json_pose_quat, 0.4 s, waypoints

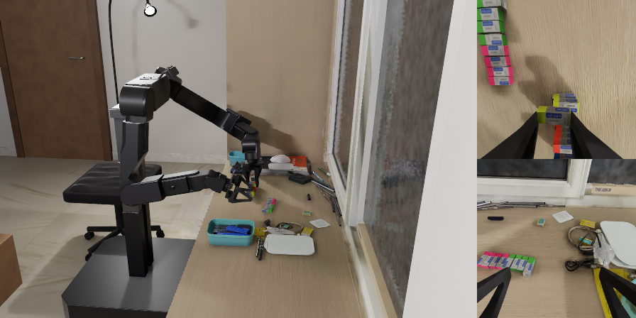R 446 -236 105, 94 -1 -34, 0 -100 3, 99. L 443 -36 69, 7 -19 -98, -98 18 -10, 33. Camera 545 -1772 813, -9 94 -34, 100 9 0
{"right": {"position": [0.446, -0.236, 0.105], "rotation": [0.013, 0.818, 0.010, 0.575], "gripper": 0.099}, "left": {"position": [0.443, -0.036, 0.069], "rotation": [0.032, 0.635, -0.766, 0.095], "gripper": 0.033}}

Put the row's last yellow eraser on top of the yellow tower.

{"left": {"position": [0.433, -0.029, 0.059], "rotation": [0.034, 0.638, -0.764, 0.096], "gripper": 0.026}}
